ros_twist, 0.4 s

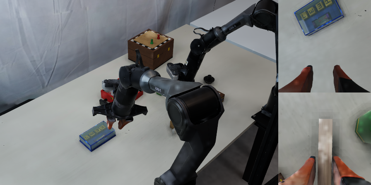R 320 -109 37, 13 29 -95, 87 -49 -3, 17. L 271 268 157, 30 10 -95, -46 -86 -23, 25. Camera -301 715 870, 56 -54 -63, -70 -72 0

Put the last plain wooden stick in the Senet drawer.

right_twist: {linear: {x: -0.045, y: 0.024, z: 0.157}, angular: {x: 0.07, y: -0.10, z: 0.18}}
right_gripper: {position: 0.002}
left_twist: {linear: {x: 0.000, y: 0.000, z: 0.000}, angular: {x: 0.00, y: 0.00, z: 0.00}}
left_gripper: {position: 0.024}
